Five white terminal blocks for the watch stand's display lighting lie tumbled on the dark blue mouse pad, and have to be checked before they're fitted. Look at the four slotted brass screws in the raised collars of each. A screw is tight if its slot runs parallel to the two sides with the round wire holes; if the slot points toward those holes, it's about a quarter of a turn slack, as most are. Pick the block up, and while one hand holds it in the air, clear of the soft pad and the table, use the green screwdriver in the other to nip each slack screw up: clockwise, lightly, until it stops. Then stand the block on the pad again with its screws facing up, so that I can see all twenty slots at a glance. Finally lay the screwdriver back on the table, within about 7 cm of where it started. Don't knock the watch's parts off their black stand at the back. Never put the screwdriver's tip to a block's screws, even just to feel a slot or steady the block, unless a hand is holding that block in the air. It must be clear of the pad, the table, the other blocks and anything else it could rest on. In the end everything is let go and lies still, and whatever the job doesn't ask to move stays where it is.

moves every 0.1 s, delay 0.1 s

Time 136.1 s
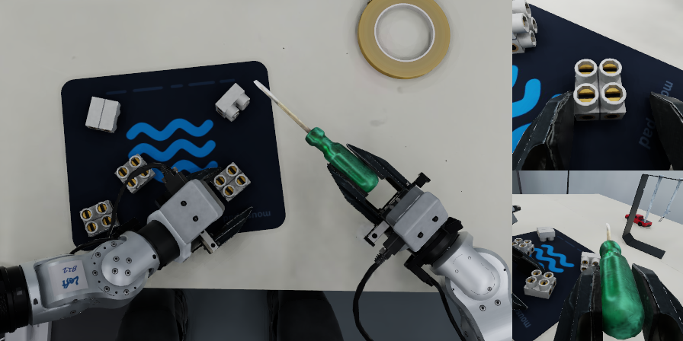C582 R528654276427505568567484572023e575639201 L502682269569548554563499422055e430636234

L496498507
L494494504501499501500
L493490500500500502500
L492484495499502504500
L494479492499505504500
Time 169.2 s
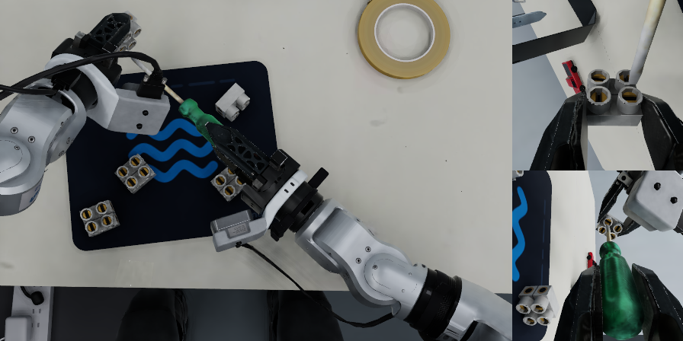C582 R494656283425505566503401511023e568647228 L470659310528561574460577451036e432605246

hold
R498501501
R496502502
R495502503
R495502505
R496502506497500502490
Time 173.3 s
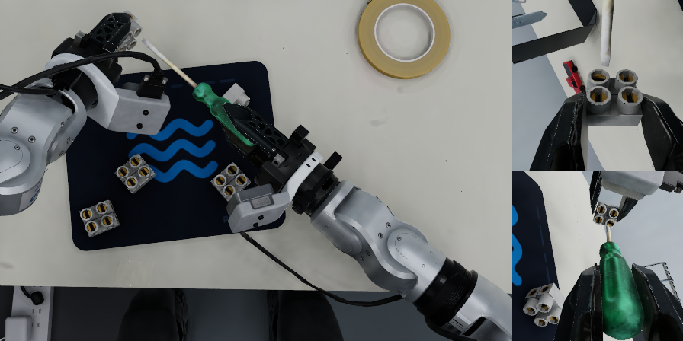C582 R498656287425505565520407530023e569646227 L471659310528561574460577451036e432605246

hold
hold
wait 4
R502500501
R500500502
R497500504
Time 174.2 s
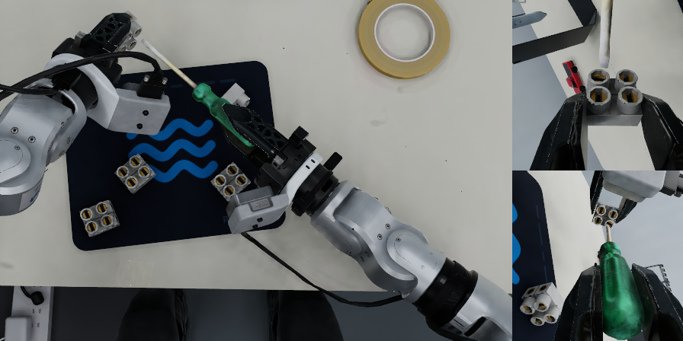C582 R498655287424505565518406528023e568646228 L471659310528561574460577451036e432605246

R495500505
R495501505
R495503504497501502490
R494503504494501505490
R494502504489501510490
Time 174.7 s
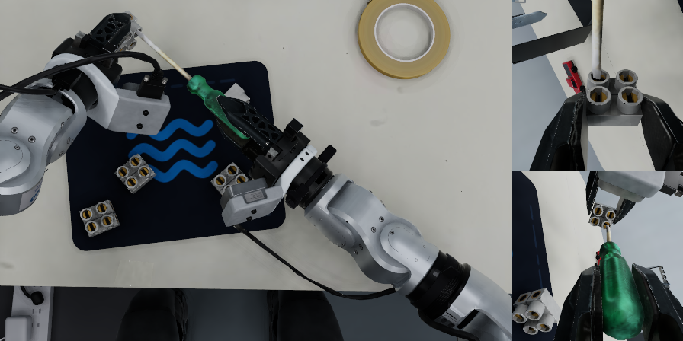C582 R496655290425503566522407530023e566647229 L471659310528561574460577451036e432605246

R495502504485501514490
R497500503472501526490
R499500502461502536490
R501501501454502543490 L502500498
R501501500452502544490 L502500499
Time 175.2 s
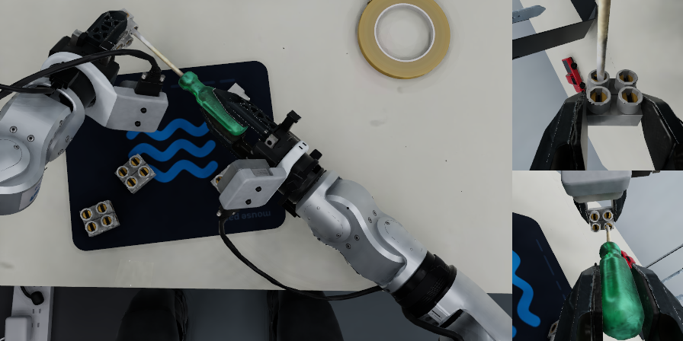C582 R495655291425502566550436558023e563650228 L470658311526561575460577451036e432605246

R501501500452502545490
R500501500452502545490
R500502499452502545490
R499501498452501545490
R502500495474500524490
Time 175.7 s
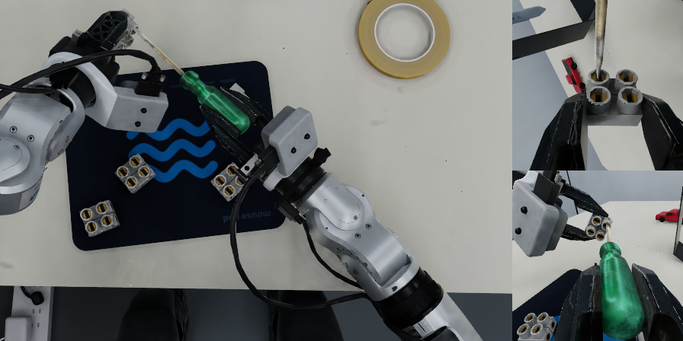C582 R495656291428502569565537567023e558655222 L470659311527561574460577451036e432605246

R504499493497498503490
R506498490512498489490
R506498489517498485490 L498499501
R507498489517498485490 L497499502
R508498489515498487490 L496499502
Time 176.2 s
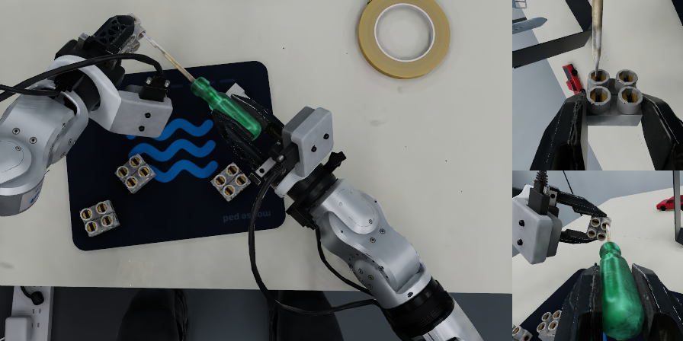C582 R499656289428503569567527569023e561654219 L471659310529562573460577451036e432605246

R506497489512497490490 L498500501
R505496491510497493490 L498500501
R504497493508498494490
R505497494507498494490
R505497494507498494490
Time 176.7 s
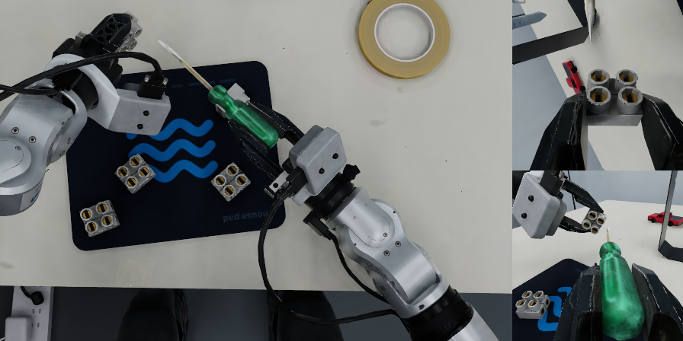C582 R503655287427503568568509572023e564652217 L471659310528562574460577451036e432605246

R506497495507498494490
R504498495505499496490
R501498496503499498490
R499499496
R499499497
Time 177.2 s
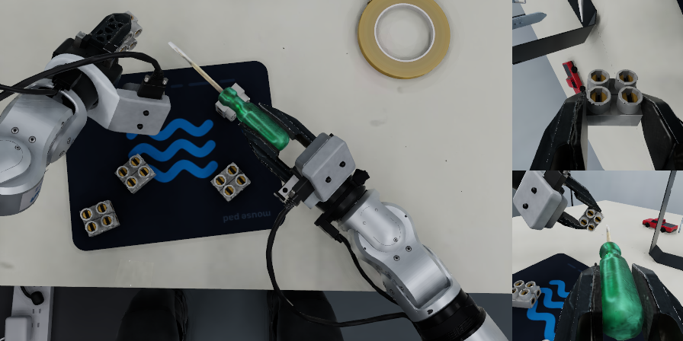C582 R505654286427503568568499573023e567650217 L471659310528561574460577451036e432605246

R499500497
R498500497
R498500497
R499500498
hold
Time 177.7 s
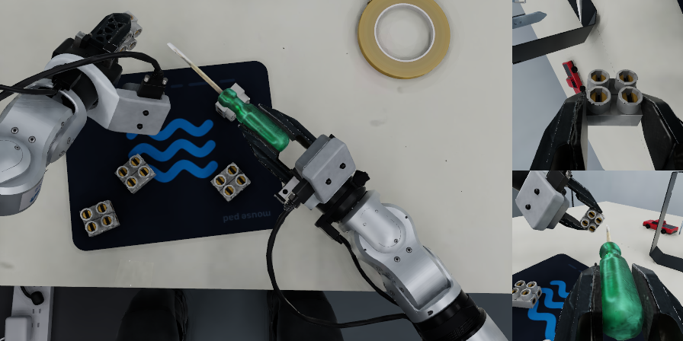C582 R505654286427502568568499573023e567650216 L471659310528561574460577451036e432605246

hold
hold
hold
R502500498501500499490 L501501499499499498490
R504500496503500497490 L502501499498499497490
R513499492504501495490 L504503498494499494490
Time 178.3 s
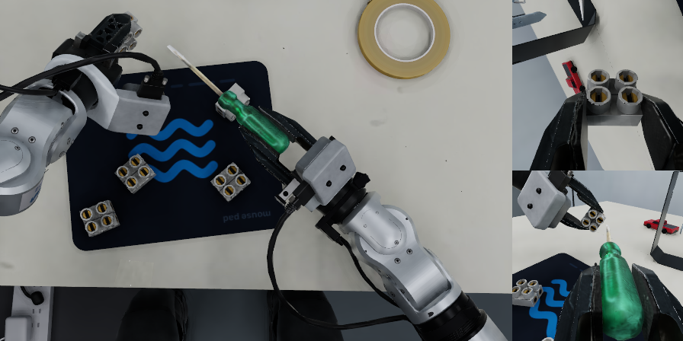C582 R506655285426503568568497574023e568649215 L471659310528562573461577450036e432605246

R520497490506501495490 L506503497492499492490
R530495489506501495490 L507505496489499490490
R535494489507501496490 L508506495488499488490
R531493491505501497490 L507504496490499489490
R533493494504501499490 L508503496490499490490
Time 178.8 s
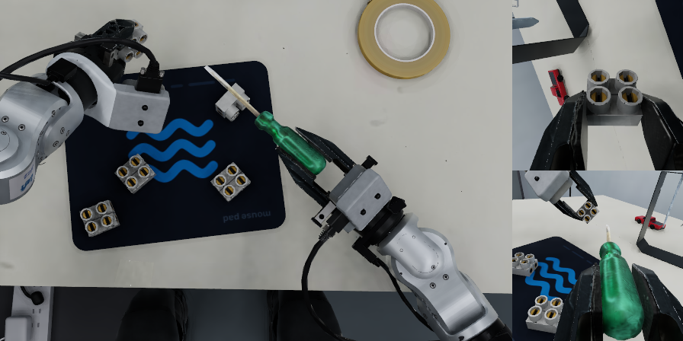C582 R516655280427505568567487573023e573644209 L472662309534567566471574440036e432606246

R537494495 L508503496490499490490
R543495494 L508504496489499489490
R531495498 L509502496492500492490
R532494498 L509502497492500491490
R536495497 L509503496491499490490
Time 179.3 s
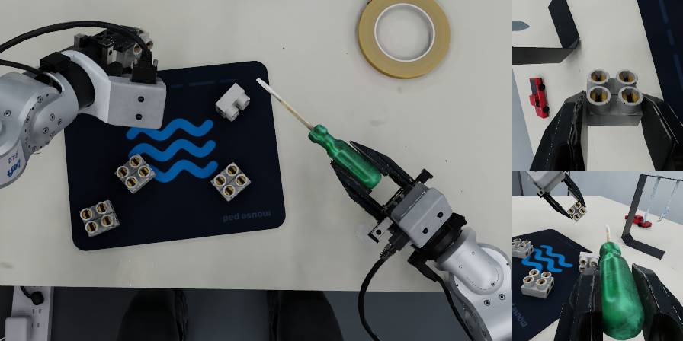C582 R531654276426503567566485573023e577637203 L474664307542570557483568429036e432607247

R545497495501502500490 L510503496489499489490
R534496498 L509501497492500492490
R535496498501503500490 L509501497492500491490
R539496496 L510503496491499490490
R546496495500503499490 L511503495489499488490
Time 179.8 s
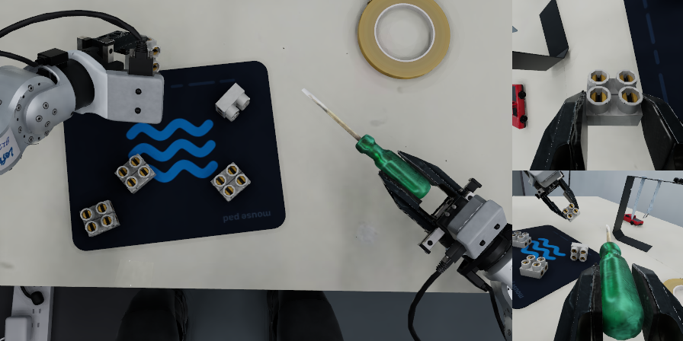C582 R543653273426503567566484574023e578633201 L476666305550572549491560421036e433609247

R547496495501503500490 L512503495487499486490
R547496494501503500490 L513504494485499483490
R539496496501503500490 L514503494483498482490
R531495498501504500490 L514502495483498482490
R520496501501503500490 L514501496484498482490
